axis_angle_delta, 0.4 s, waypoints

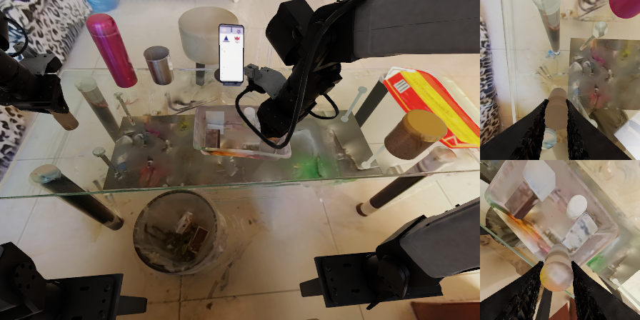R 293 -121 93, 21 19 -96, 65 -76 -1, 42. L 409 379 55, 29 0 -96, 0 -100 0, 27. Camera -23 -9 458, 54 -8 -84, -8 -100 4

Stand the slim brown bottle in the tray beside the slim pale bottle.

right position: -0.1 0.1 0.8; rotation: -0.92 0.15 -0.37 0.3; gripper: 5.4
left position: -0.2 -1.0 3.4; rotation: 0.28 0.81 -0.52 0.4; gripper: 1.6
